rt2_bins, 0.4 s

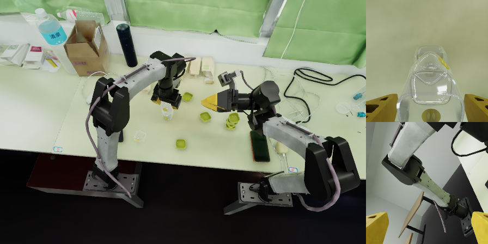R 226 -39 293, -11 99 7, 47 12 -88, 79. L 328 115 101, -2 1 -100, -26 -97 0, 60. Camera -161 25 852, 48 1 -88, 7 -100 2

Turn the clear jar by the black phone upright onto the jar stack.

0 128 128 128 128 128 128 42 128 128 140 128 128 128 35
